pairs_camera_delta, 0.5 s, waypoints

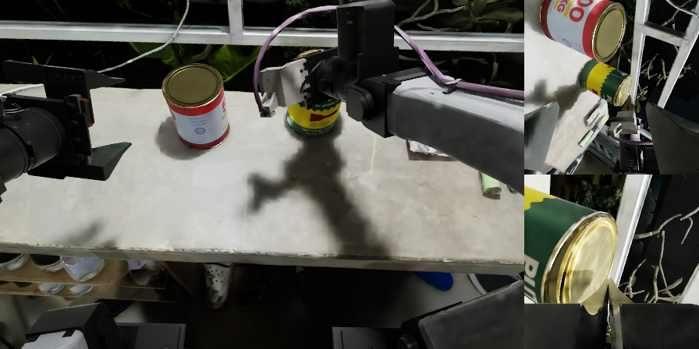R 109 -202 589, -33 -42 85, -21 -84 -49, 0. L -199 -81 445, 13 -43 89, 7 -90 -44, 87. Camera 586, -1 -50 -87

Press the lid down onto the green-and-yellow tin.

R: position x=-4 y=+6 z=+14 rotation rx=+0.1 ry=-0.2 rz=+0.0 | L: position x=+0 y=+0 z=+0 rotation rx=+0.0 ry=+0.0 rz=+0.1 grip=+1
